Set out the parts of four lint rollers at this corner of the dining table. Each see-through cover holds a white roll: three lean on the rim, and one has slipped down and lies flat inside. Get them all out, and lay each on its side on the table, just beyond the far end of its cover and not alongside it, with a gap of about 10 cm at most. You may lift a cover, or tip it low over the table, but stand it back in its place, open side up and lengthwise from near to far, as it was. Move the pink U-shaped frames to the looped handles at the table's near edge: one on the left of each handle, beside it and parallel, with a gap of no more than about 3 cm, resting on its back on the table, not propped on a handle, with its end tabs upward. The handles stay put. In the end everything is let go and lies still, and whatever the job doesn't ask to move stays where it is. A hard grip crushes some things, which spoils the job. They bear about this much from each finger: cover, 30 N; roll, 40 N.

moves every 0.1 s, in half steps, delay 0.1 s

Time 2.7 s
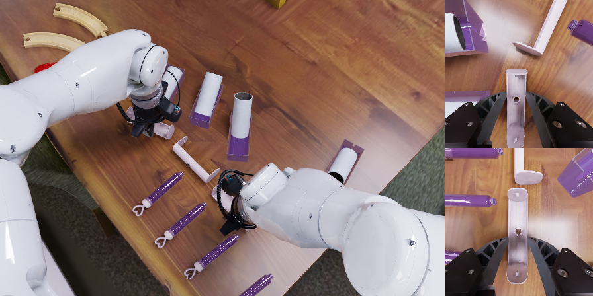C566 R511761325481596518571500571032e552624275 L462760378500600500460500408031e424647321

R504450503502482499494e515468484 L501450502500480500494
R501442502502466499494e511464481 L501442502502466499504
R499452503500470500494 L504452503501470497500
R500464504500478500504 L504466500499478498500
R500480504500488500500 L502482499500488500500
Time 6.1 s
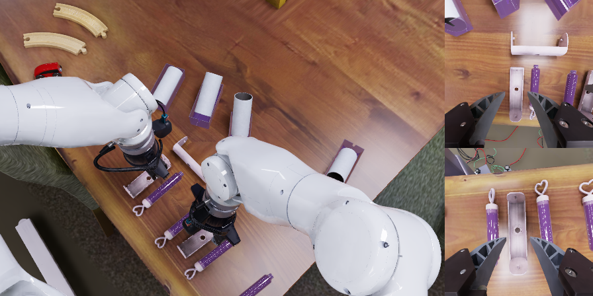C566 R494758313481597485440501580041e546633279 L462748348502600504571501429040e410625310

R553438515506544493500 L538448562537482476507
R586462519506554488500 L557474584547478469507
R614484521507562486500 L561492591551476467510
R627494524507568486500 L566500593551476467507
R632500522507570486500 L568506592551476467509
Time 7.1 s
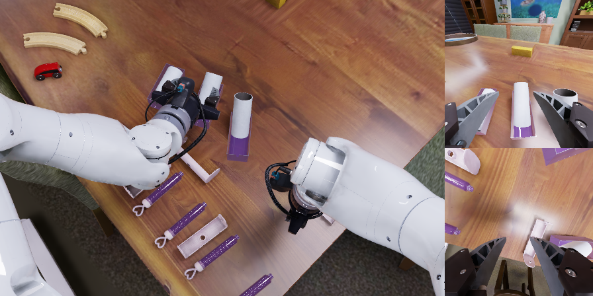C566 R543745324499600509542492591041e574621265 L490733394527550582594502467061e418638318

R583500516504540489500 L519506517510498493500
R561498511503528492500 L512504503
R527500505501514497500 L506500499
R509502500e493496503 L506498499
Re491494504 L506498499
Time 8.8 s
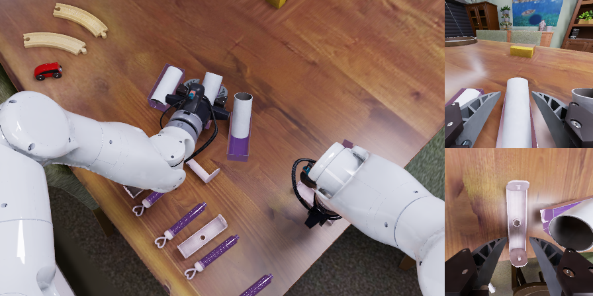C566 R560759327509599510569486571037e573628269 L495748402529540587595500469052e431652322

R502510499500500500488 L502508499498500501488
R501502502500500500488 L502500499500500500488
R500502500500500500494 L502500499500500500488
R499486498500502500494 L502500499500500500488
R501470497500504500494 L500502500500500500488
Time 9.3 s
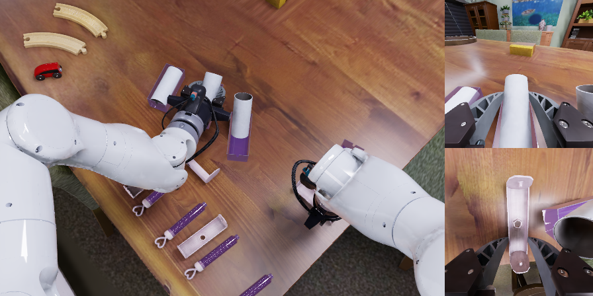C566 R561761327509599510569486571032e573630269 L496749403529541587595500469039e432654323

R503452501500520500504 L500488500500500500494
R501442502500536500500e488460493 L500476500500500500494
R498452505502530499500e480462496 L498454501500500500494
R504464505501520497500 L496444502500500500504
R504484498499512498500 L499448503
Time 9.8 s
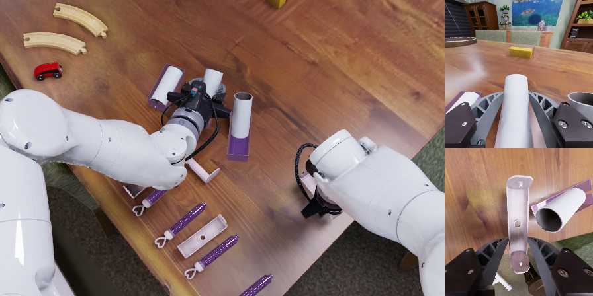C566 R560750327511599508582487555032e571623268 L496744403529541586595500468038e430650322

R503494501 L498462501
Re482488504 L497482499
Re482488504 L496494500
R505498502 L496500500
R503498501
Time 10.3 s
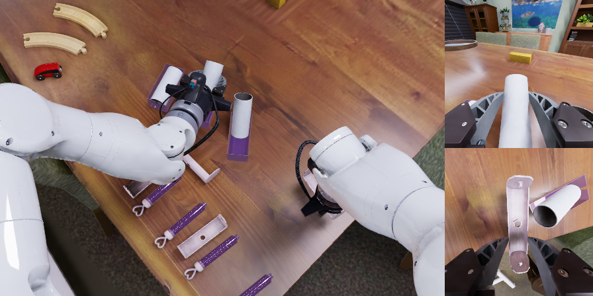C566 R561749327512599507584486552032e569621268 L496737403529541587595500468038e427646322

hold
hold
hold
hold
hold
hold
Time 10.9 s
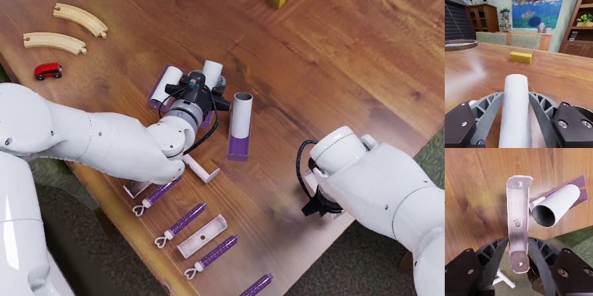C566 R561748327512599507584486552032e569620268 L496737403529541587595500468038e427645322

R483500488500512500500 L505502515493500503500
R467500476500524500500 L512502530485500505500
R436500453500540500500 L528490564476498505500
R415500438500556500500e445470510 L539490583467498509500
R396500425497564499500e431470513 L545488596467500509500
R398498420498570496500 L545494596469500508500
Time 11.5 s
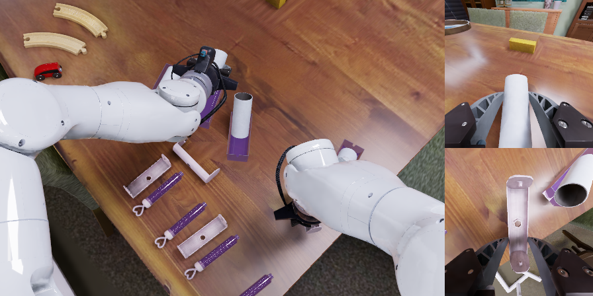C566 R546749317512599503598487517032e564620269 L500740415524563574595501469038e433644323

R389498415499574498500 L531524570480498505500
R367500401496586506500e638744488 L525544543492498502500
R349496383494600510500e573718496 L512578512495500503500
R347494373492606511500e512670503 L509582505
R361498384494590510500e477616508 L505570497
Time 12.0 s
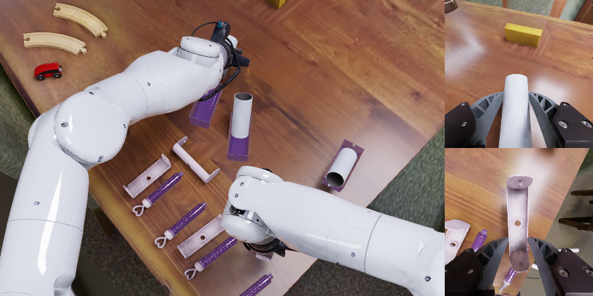C566 R523749301516599497589485456032e575645270 L505750428520573565595501470038e451654323

R378506405494574507500e463584511 L504550498
R422532444495540504500 L503522501499500498521
R464556475499516503500 L504508498499500498520
R491558491500506500500 L504502498499500498513
R498550492e495548489 L504500498
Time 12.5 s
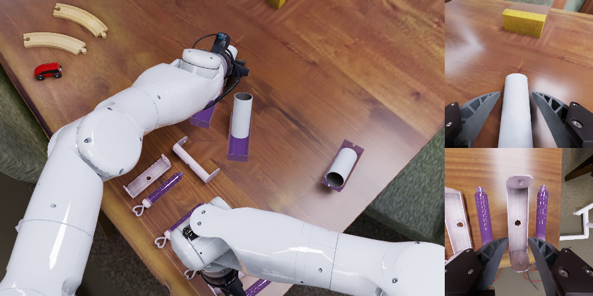C566 R503756286509599490561487422032e570664271 L505758427520573565595501469057e454661322

R499528498498500501514e499538489 L504484498
R497510493496500502508 L504466498502502499500
L495438498505502497500
L484424490505502497500
R499482498 L456436472509502496500
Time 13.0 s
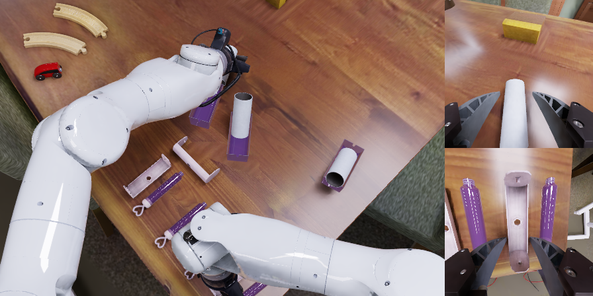C566 R503761286509599489561486422041e569669270 L505750426522572566595500468058e448655323

R499464498 L436454457514502496500e384452493
R499436507503500501500 L408488433512502497506e369472480
R500416513 L405496426514504491506
R495424545507496501500 L396504421514504493506
R491442570510496502500 L390508422514502493500
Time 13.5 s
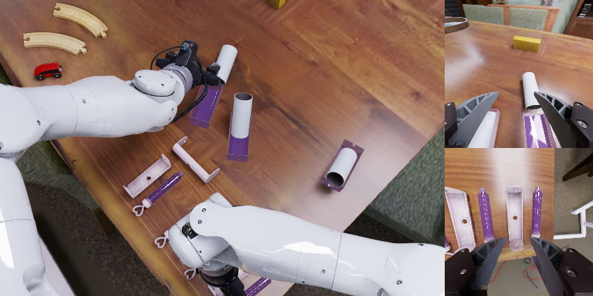C566 R503750286509599489561486422040e570664271 L490741415527562574594500465063e423644321

R489470598508496503494 L403506426513502494505
R488488619507494501494 L411508434509502496500
R487498628509496500493 L436504453507500497500
R486498629510496502500 L451504468505500497500
R486498629510496502495 L480500485
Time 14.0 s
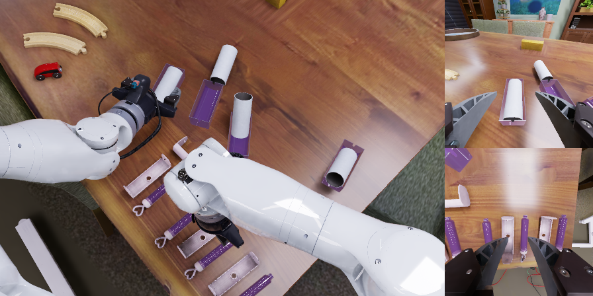C566 R500743314508600497566493425033e561659276 L466742398532551580593501462069e400645308

R486498629510496502500 L493502494
R489498616509496500495
R490498604507498501500e418514510
R492498577e433518503
R488502545502500504500
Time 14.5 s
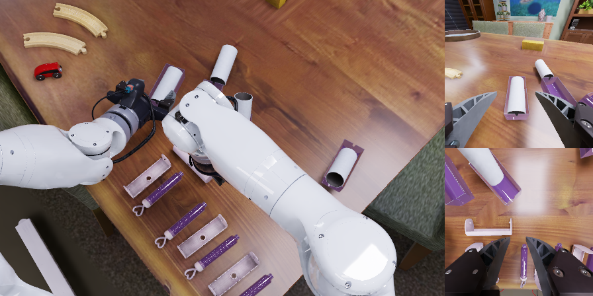C566 R498742343508600506570499428027e544660280 L464742397532550580593501462069e398645306

R492502521
R498500505
hold
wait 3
R500516500 L502516504
R501534502 L502530508
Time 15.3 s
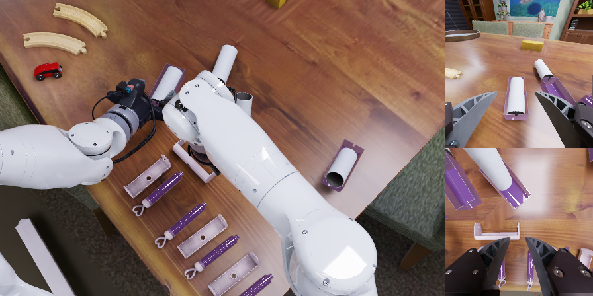C566 R497743347506600506570500429027e538661280 L465742397532550580593500462069e398645306

R503558501 L502556513
R504572498 L504570518
R503562496497500499494 L504562514498500501494
R503546496497500499494 L503546507498500501494
R500522500499500498488 L500524504500500500488
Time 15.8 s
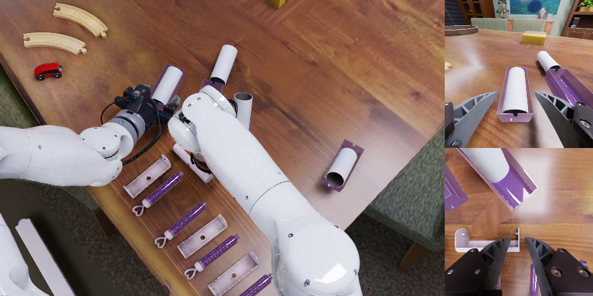C566 R497755348506600506570500429024e534666279 L466753400533550580593500462067e407651313

R501508497499500498489 L498510501500500500488
R500500500500500500491e504510498 L496502502500498500488
R500500500500500500493e505510497 L498500501500498500488
R496486495501500502495 L498502501501498502488
R499468498503498501500 L498502501500500500494
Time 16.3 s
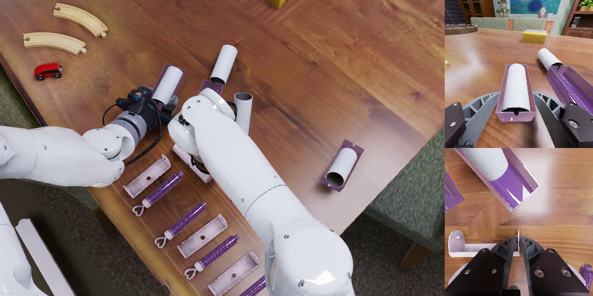C566 R497758348507600506570500428003e534668278 L466756401533550580593500463052e408652314

R502446504513484498500 L500486500499502503494
R501430506521472499500 L496470500498502505494
R502438504520472500500 L499454503500508518504
R502452504516478501500 L497448504501514530500
R500474504509490500500 L500452504501514526500
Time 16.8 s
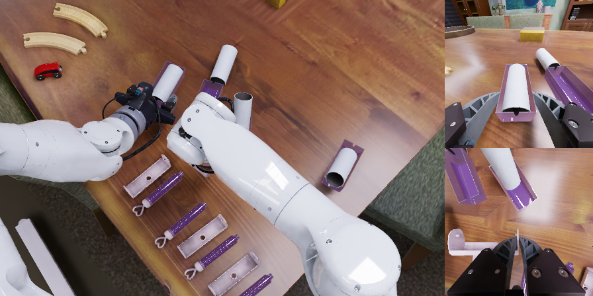C566 R497745348505598518581507441001e547664279 L466751400531554578590509457052e406648313

R500488504e508482503 L497464504500510520500
R500494504e502486504 L496484502501504511500
R504494509 L499492503
R501496506
R500496504
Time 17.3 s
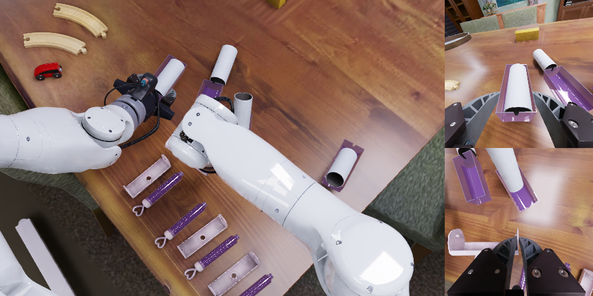C566 R497743347504598520582508444001e550661279 L466745401530558576586519452052e405642311

hold
hold
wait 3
R495500498509488500500 L503498516500506509500
R491500495515478499500 L506496531499510521500
R488502488524466500500 L510488559499520536500
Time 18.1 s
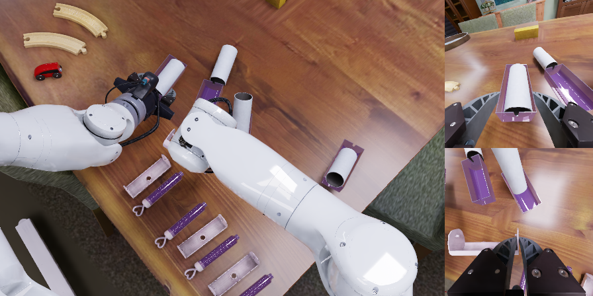C566 R496743348503597525585511449001e553661278 L466746402528560575584523450052e408641313

R483500488530454499500 L517486578499528549500
R479502479537444498500e569480478 L518480600501532559500
R476502478541440498500e570476476 L523480604500534564500
R481506474542438496500 L523482604500534566500
R481506474542438496500 L524484602503536567500
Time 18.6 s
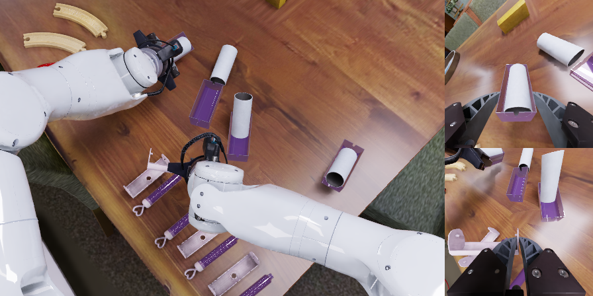C566 R490742347487585551598520491002e567659274 L468743421516572568553552433052e427636321

R480508472540438496500 L519494586513538565500
R480508472540440496500 L515500573520540561500
R485510474536446496500 L507514548525542557500
R489512477531452496500 L506516537532544553500
R496510486525464497500 L500522522534544548500
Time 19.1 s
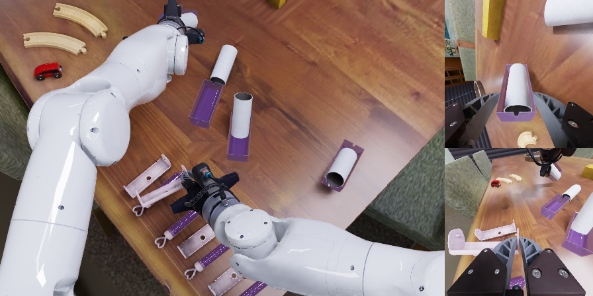C566 R482741341452559565583507555002e579657267 L473741443501563577485577437052e454649323

R500510491517474499500 L501522517532542545500e501548497
R504506498508488498500 L495518509528536540500e495544498
R508506503 L494512505526532532500
R505502502 L492506502525530530500
R505502502 L493506499524528531500
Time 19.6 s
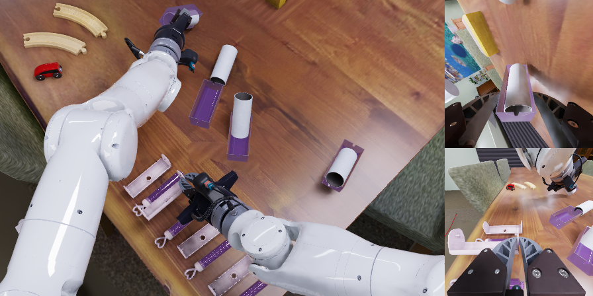C566 R480742339442552563574500568002e581656266 L474744447513541590441576474052e455659322

R504502500 L495504498524528531500
R503502501 L495504498523528529500
L493504499518522525500
L489502501514516520500
L494502501507510510500
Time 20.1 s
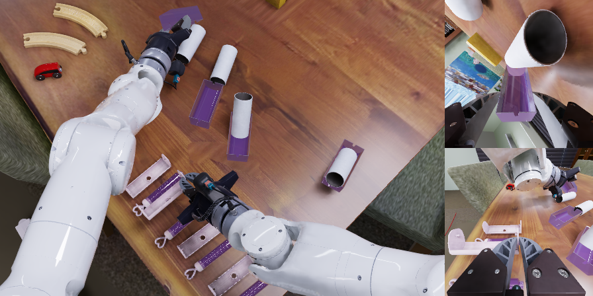C566 R481742339442553563574500568002e581656266 L474744446526528592421561504052e453668321

L494502501
L496500500
hold
L496500502
L496500502
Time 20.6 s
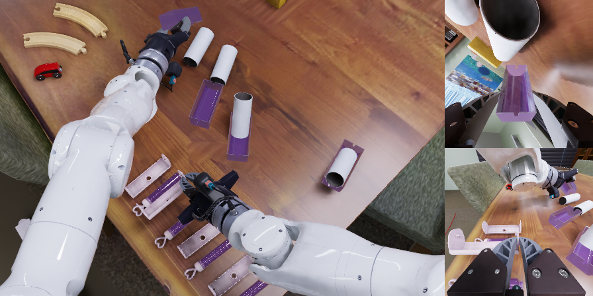C566 R481742339443553563574500568002e581656266 L473744446528527592420559507052e453670320

L496502500
L496504500
hold
hold
hold
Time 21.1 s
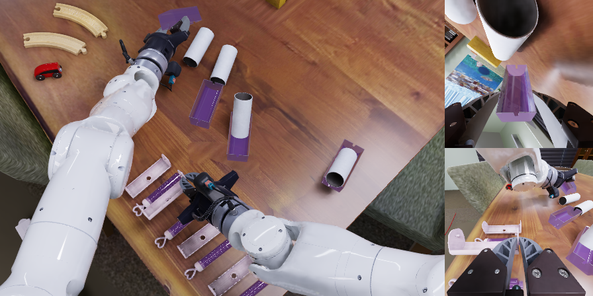C566 R481742339443553563574500568002e581657266 L473744447528527592420559507052e452669321

hold
R502514499 L496486502496496491500
R502528499 L494474505493492481500
R499550498 L493448508488484466500
R496560497 L489440505482478453500
R498554496 L489446492479476441500
R498540496 L490466474477474438500
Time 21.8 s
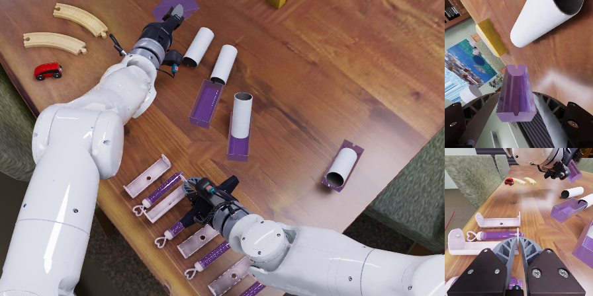C566 R481752340443553563574499568002e579662267 L470736447524530592439579490052e449657323

R499520498500500500521 L492490455474472437500
R498506496500500500521 L499500447475472434500
R497500499501500502513 L499508443475472434500
R496500497 L499510441475472434500e422478488
R501482493496502502500 L499508441476472436500e415488485
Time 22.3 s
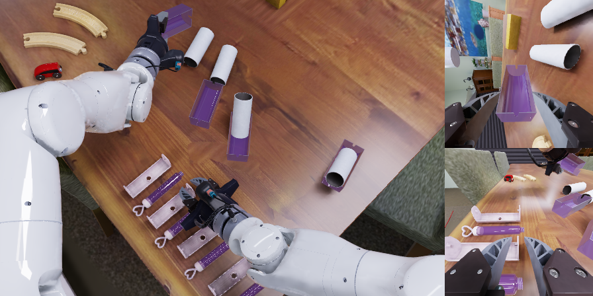C566 R481755340443553563574499567021e578664267 L468736434521539590496592461052e436644323

R506462488496506500500 L497508442475472434500
R518426487494510501500 L497506442475472434500
R524404480489514501500 L494508441474472435500
R553410490484524499506 L499508441474474437500
R576426497478532500506 L497508442476472436500
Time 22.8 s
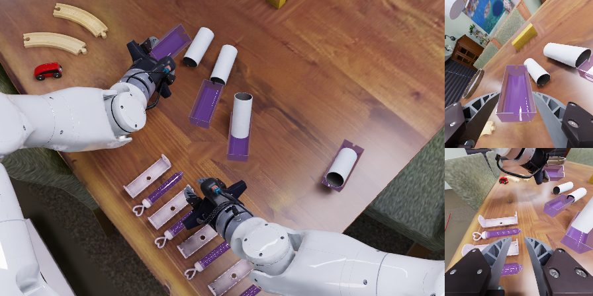C566 R487743336450559563581504559023e584655264 L467739419524547585556565449052e417643318

R607458511472544498511 L497510442476472436500
R623478521468550498508 L495516438474472437500
R631490524465550497512 L496522444475476443500
R634488530467552496508 L497526451479478450500
R636488531467552496512 L496546469487486468500
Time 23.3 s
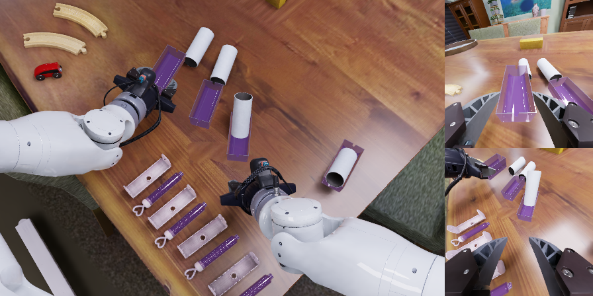C566 R513737337475578558596514523037e592646256 L467743405530550581589517457052e403647311

R634490530465552497508e496466502 L499566483495494485500
R637490532467554496512e485468511 L499562494
R637490532466552494509 L505550496
R627496526469548495511 L506524499500500500517
R615494527473544495507 L504508500498500501517
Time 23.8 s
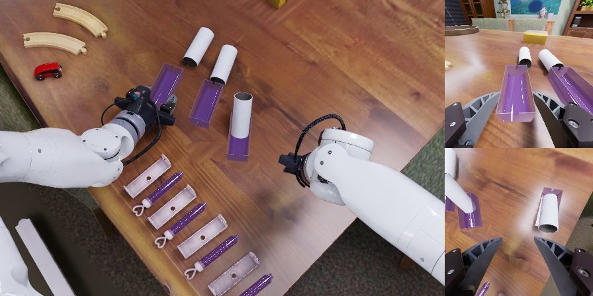C566 R550736342503595530594508468057e589639258 L465756401532550581593500463054e406654312

R585496520479532497506 L503500501500500500511
R562498515486524498500e484530518 L504496503
R530502508493512499500e497536508 L504476503
R503504505 L503456501
R494502501 L502418504502498499500
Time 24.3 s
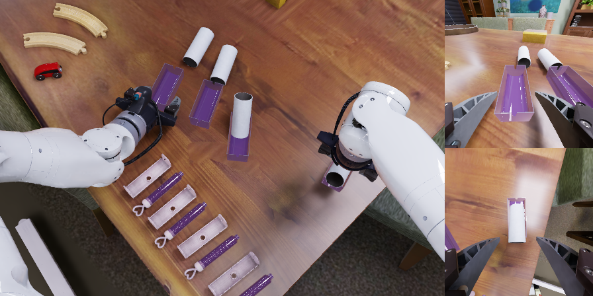C566 R567736345510598515585499448063e585643263 L466754401532550580593501463067e405653312

L502396499504496498500
Re506524495 L529396491508492494500e464480471
Re506530495 L551418478509490496500e489492492
R493502499 L595454457511490495500
L621478447513486494500
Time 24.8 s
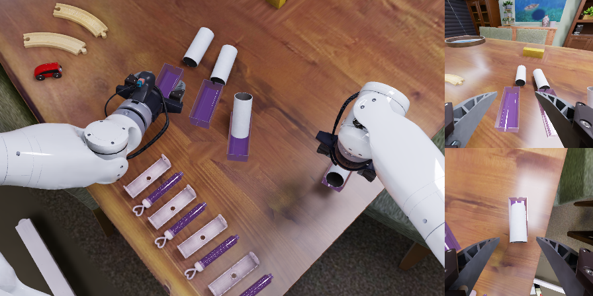C566 R566736345509598515585500448063e586647262 L472733398526545585595501470067e401648308

R504500500 L642502431512488497500
L645504431514488496500
L639506434512490497500
Re503518496 L628506439512490497500
Re503520496 L598502456509494496500
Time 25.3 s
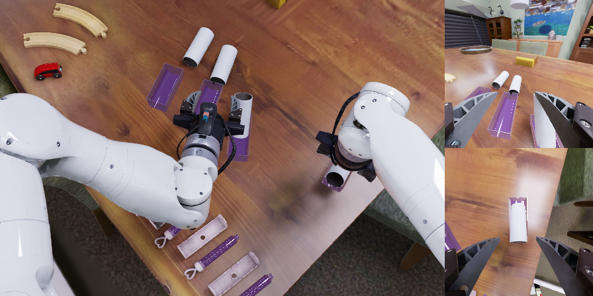C566 R567736345510598515585500448063e586647262 L502731384514533594599501485067e431654322

L570502467505498497500
L531500485
L514500493
hold
hold
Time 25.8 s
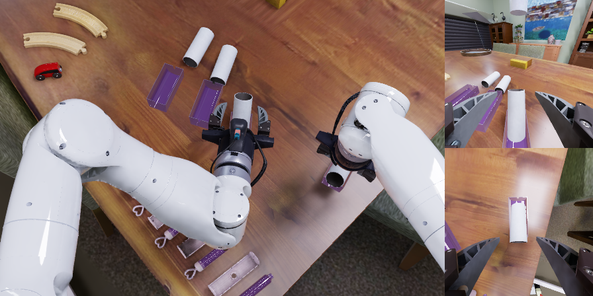C566 R567736345509598515585500448063e586649262 L514731379512529595599500487067e446659323

hold
hold
hold
R501516502 L501516506
R502534504 L502532513
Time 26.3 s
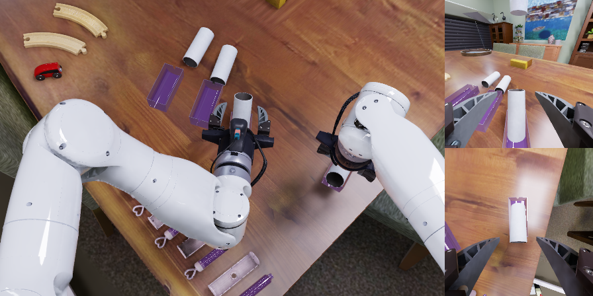C566 R567736345510598515585500448063e586650262 L514732379512529595599500488067e446660323

R502558504 L501552521
R503576505 L502566528
R503566501498502501494 L500558522498498501494
R499548498498502501494 L501542515498498501494
R500524500500502500488 L503520507500500500488
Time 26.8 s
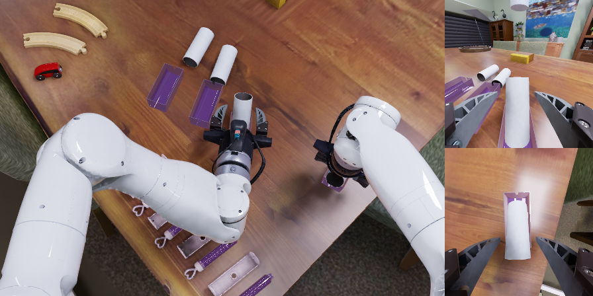C566 R568749346509598515585500447062e584656264 L514744384511529595599500488066e449667322

R498510501500500500488 L501506502500500500488
R499502503500500500488 L502500499500502500488
R498500501500500500488 L502500499500502500488
R497500499500500500488 L500500500500500500488
R497500499500500500488 L500500500500500500488
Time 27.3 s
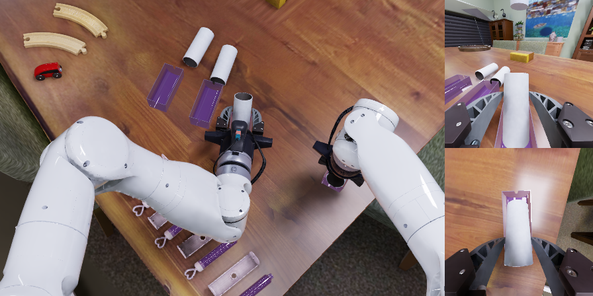C566 R568752347509598515585500447041e583657264 L514746385511529595599500488043e449668321

R500488500500500500488 L500488500500500500488
R500476500500500500488 L500474500500500500488
R503454501502500499494 L499454503500500500488e478480506
R501440502502500499494 L499442503500500500494e475474508
R501446506502500499494e507486497 L499448503502500499494
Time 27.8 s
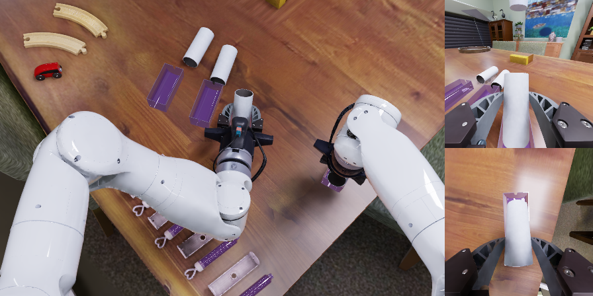C566 R568746346510599514585500447038e584655263 L514740385512530595599501488038e447666322

R499458507500500500504e504492498 L501460502502500499494
R497478504 L500480500500500500504
R499490503 L501492502
hold
hold
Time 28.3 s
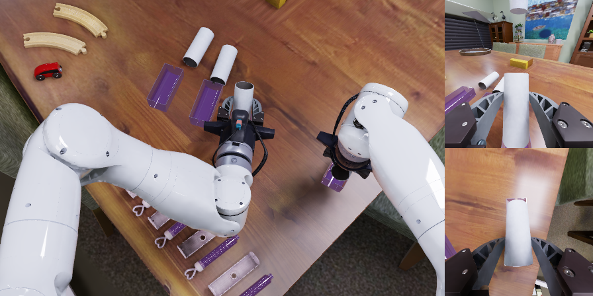C566 R568740346510599514585499447038e585653263 L514734385512529595599500488038e445661323

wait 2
R509498520507500497500 L502500514489498501500
R519498535514500493500 L507500528477498502500
R536500562524498486500 L511492557457496503500
R548504583531498481500 L515494575440496504500
R556510595535500477500 L520486590436494501500
R557512601537498476500 L521494592437494503500
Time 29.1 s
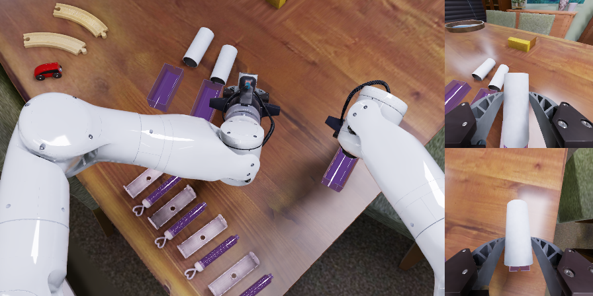C566 R577738362521591535585500448038e584654264 L517737395508564576599502488038e443656323

R542536575525498484500 L519518573458494500500
R531556552515500490500 L514540553477494498500
R519580526506500495500 L507586519486498502500
R511594508 L504602509
R504578498 L501590497
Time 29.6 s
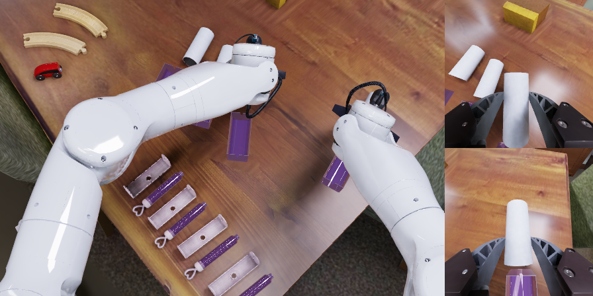C566 R585750378530581551586501449038e576662268 L520748409506583555600499491038e457658322

R501556497 L497564495
R501526502500500500521 L499530498500500500521
R500512500499500498521 L499518494498500501520
R500502500501500497513 L499504498501500502513
hold
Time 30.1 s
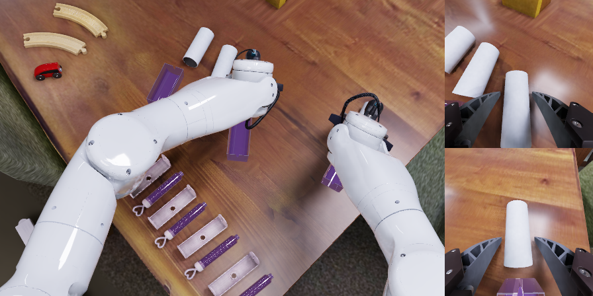C566 R586759378530581551586500449057e572667270 L520758409505584554600500491057e462665320

R499486498 L500486496
R503468496 L499468498
R501436502 L501436502
R499418503 L501418502
R498426505 L502426504
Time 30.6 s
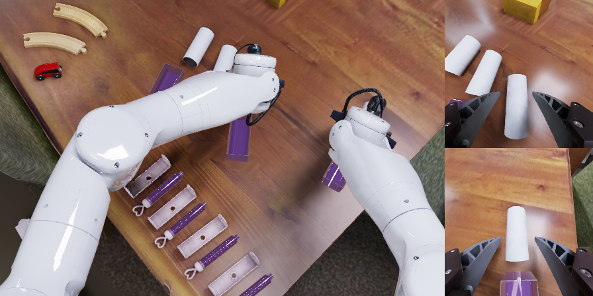C566 R586751378531581550586499448058e575664269 L520750408504584554600501491058e460661321

R497444504e514462498 L501446502
R496472502e504476500 L500474500
R504488503 L501490502
L499500498
hold
